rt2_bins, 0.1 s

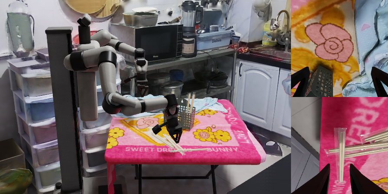R 425 -252 76, 21 0 -98, -3 100 -1, 29. L 303 180 189, -1 1 -100, -1 100 1, 89. Camera 37 -1744 871, 14 93 -34, 99 -15 0

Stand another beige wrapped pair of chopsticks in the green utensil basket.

0 127 128 126 128 128 128 170 128 128 128 128 128 128 3
